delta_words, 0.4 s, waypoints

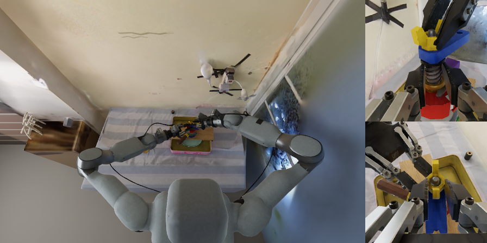R 49 1043 484, -66 70 26, 37 0 93, 22. L 43 1080 483, 89 17 42, 42 0 -91, 20. Camera 1293, -1 90 43, 100 1 0

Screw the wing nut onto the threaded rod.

R left 1 near 1 tipnear 1 cw 9 close 15 L away 1 close 15
